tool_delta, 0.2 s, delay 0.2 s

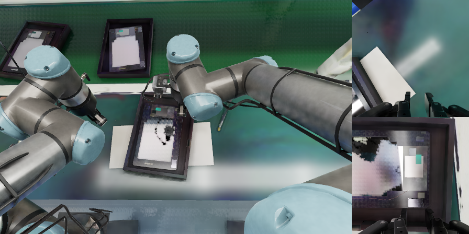R 1 712 346, 0 100 0, 11 0 99, 32. L -279 671 287, 0 100 0, -76 0 64, 26. Camera 779, -3 91 40, 100 4 0

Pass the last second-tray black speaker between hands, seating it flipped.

R403496446500500500501 L500500500500500500501
